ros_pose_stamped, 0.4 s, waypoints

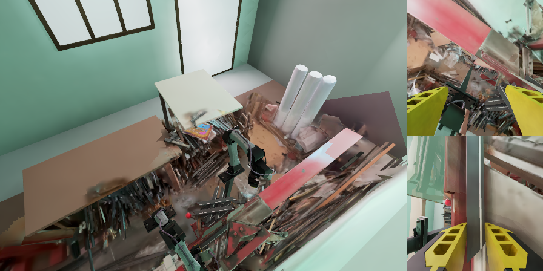R 302 -191 23, -49 48 -73, 84 2 -55, 27. L 199 323 223, 20 14 -97, 57 -82 -1, 94. Camera 496 -287 1349, -54 36 -76, 55 83 0
right_pose: {position: {x: 0.3019, y: -0.1907, z: 0.0227}, orientation: {x: -0.701, y: -0.610, z: 0.027, w: 0.368}}
right_gripper: {position: 0.0273}
left_pose: {position: {x: 0.1988, y: 0.3226, z: 0.2234}, orientation: {x: -0.947, y: -0.296, z: -0.117, w: 0.040}}
left_gripper: {position: 0.0940}

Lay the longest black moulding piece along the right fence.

right_pose: {position: {x: 0.3019, y: -0.1908, z: 0.0238}, orientation: {x: -0.701, y: -0.611, z: 0.027, w: 0.368}}
right_gripper: {position: 0.0426}
left_pose: {position: {x: 0.1987, y: 0.3224, z: 0.2232}, orientation: {x: -0.947, y: -0.296, z: -0.117, w: 0.040}}
left_gripper: {position: 0.0939}
